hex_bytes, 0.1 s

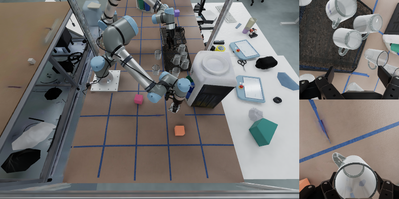R 185 928 437, -1 100 0, 34 0 94, 73. L 197 843 996, 17 87 -46, 34 -49 -80, 87. Camera 1004, -2 88 48, 100 2 0

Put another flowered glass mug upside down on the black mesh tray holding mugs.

8267F67C18008008009D77C87F17D37747FF82100C
